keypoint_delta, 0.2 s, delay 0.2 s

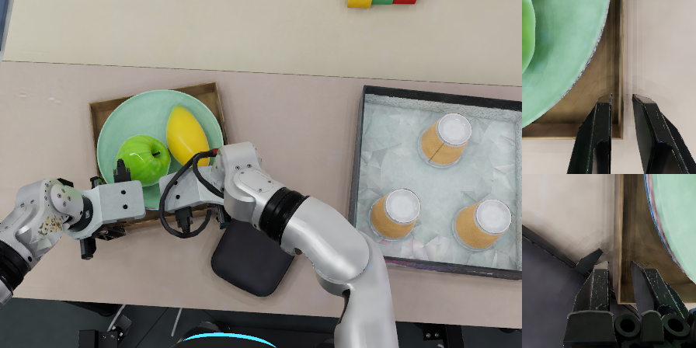R -57 886 229, -15 99 -6, -19 3 98, 16. L -205 882 197, 35 94 4, 20 -3 -98, 15. Camera 911, 0 95 30, 100 0 0

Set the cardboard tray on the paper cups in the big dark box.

R500508499497501517503499485 L499510501496500513502499484
